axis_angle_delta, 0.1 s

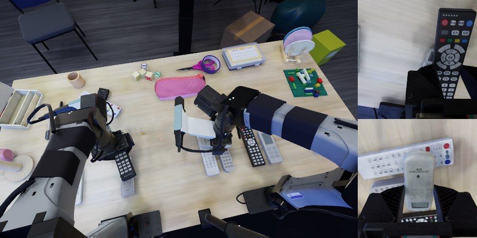R 224 -88 68, -2 1 -100, 98 -17 -2, 48. L 242 254 74, -2 0 -100, 28 -96 -1, 46. Camera 71 74 661, 40 -8 -91, -19 -98 0

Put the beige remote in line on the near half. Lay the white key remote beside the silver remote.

right position: -0.6 5.0 1.2; rotation: -0.02 -0.18 0.98 30.9; gripper: 0.5
left position: -2.5 3.7 0.1; rotation: 0.00 -0.06 -1.00 10.6; gripper: 0.0
